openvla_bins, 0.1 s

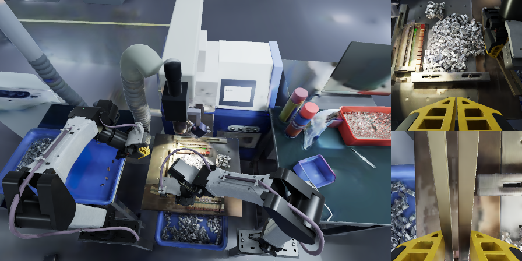R -63 246 777, -40 48 78, 7 -83 55, 19. L -173 76 722, 71 43 55, -6 82 -56, 0. Camera 872, 1 -55 -84

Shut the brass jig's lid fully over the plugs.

130 128 127 129 118 135 19 128 128 128 128 128 128 0
